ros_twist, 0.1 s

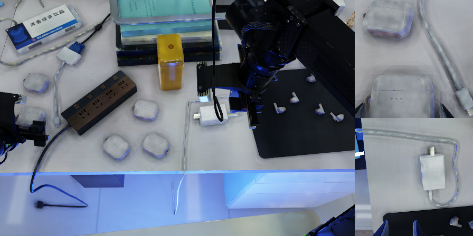R 294 -162 162, 0 14 -99, 100 -9 -1, 24. L 368 310 15, 70 -17 -69, -24 -97 0, 71. Camera 21 -2 688, 43 -7 -90, -11 -99 3

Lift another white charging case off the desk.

right_twist: {linear: {x: 0.000, y: 0.000, z: 0.000}, angular: {x: 0.00, y: 0.00, z: 0.00}}
right_gripper: {position: 0.022}
left_twist: {linear: {x: 0.010, y: 0.017, z: 0.116}, angular: {x: 0.01, y: -0.04, z: -0.06}}
left_gripper: {position: 0.072}
